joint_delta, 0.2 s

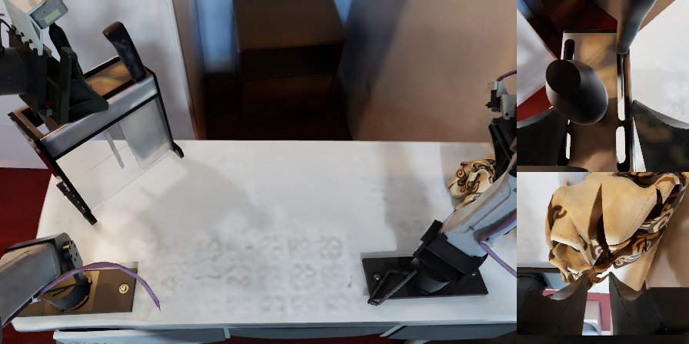R joints -44 87 64 -69 -2 -43, 145 -477 98, 0 5 -100, -3 -100 -5, 23. L joints 13 52 61 -56 49 37, 229 246 261, 61 -63 -47, -71 -71 2, 72. Camera -200 18 653, 56 -5 -82, -5 -100 3

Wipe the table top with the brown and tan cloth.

R439428427495506425477 L500500500500500500486
